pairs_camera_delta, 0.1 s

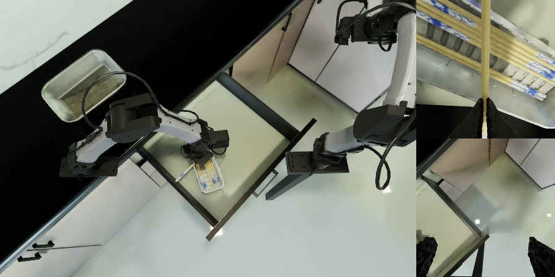R 412 -284 727, -2 -9 100, 100 -2 2, 94. L -44 85 1035, -8 42 91, 73 64 -23, 6. Camera 894, -1 -36 -93

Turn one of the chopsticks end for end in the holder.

R: position x=+0 y=+0 z=+0 | L: position x=+18 y=-12 z=-17 rotation rx=+3.2 ry=-10.8 rz=-32.3 grip=-2
